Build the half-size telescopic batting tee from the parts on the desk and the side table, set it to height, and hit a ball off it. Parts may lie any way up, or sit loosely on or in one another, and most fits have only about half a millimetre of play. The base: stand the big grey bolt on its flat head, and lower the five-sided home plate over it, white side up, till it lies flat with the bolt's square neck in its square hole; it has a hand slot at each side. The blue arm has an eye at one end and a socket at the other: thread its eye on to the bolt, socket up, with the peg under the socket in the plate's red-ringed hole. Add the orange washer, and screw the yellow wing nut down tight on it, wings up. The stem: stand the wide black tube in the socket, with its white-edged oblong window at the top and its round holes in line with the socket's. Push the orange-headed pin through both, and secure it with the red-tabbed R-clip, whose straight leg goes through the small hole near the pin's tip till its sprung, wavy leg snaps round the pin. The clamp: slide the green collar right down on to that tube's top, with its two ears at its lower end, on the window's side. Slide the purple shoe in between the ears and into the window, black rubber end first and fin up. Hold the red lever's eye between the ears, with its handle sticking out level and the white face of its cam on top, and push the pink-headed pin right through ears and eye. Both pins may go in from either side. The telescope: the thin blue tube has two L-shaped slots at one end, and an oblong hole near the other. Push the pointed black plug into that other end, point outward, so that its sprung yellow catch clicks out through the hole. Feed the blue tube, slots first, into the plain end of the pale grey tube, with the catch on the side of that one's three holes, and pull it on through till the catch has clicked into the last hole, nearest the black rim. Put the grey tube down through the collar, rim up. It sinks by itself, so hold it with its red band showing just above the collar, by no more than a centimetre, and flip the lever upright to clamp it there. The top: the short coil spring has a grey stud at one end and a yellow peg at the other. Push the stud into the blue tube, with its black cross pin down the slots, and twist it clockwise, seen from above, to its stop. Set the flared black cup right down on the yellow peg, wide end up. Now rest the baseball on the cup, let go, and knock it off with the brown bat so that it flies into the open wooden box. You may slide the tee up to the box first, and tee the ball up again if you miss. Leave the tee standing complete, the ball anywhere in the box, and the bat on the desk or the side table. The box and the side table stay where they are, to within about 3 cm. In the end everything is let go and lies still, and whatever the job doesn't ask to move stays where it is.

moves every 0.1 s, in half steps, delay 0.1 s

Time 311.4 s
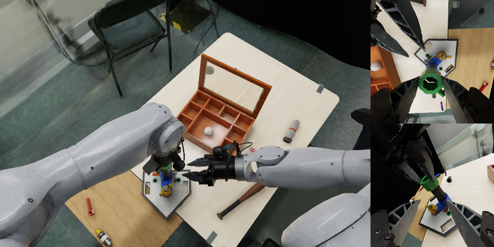C562 R501694315407536509530556577053e608613286 L485692318500600501432501427044e432603267

L498508498
L498508498e503492505
L498508500e503490505
L496510499
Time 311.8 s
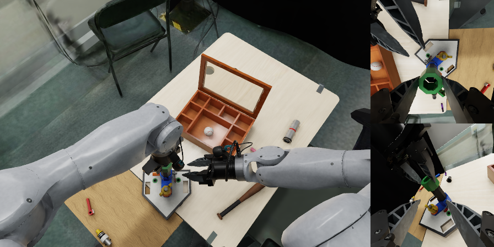C562 R501694315407536509530556577053e608613286 L485692319502600501432502426044e432602267

L498514498
L498512498
L498512498
L496512497
L496512497
L496512497
L496512497
L496512497
L496512497
L496512497
L496512497
L496512497
L496512497
L496512497
L496506497
L496502497
L498498498
L498492498
